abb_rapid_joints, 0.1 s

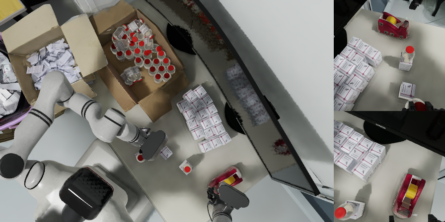R joints 3 50 -90 -123 -100 -81 210, 263 -358 193, 25 2 -97, 9 -100 0, 62. L joints -70 -101 115 100 109 89 -177, 262 -67 201, 2 -41 -91, -100 -4 0, 21. Camera 307 -82 1396, 7 5 -100, 60 -80 0
T_ROB_R: MoveAbsJ [2.7,49.6,-90.3,-122.9,-99.7,-81.1,209.5], vmax, fine, tool0;
T_ROB_R: g_MoveTo 61.7;
T_ROB_L: MoveAbsJ [-69.6,-100.5,114.6,99.9,108.5,89.1,-177.0], vmax, fine, tool0;
T_ROB_L: g_MoveTo 21.3;

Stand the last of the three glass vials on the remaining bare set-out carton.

T_ROB_R: g_MoveTo 62.0;
T_ROB_L: MoveAbsJ [-70.5,-103.2,116.4,97.0,110.8,87.0,-176.7], vmax, fine, tool0;
T_ROB_L: g_MoveTo 10.9;
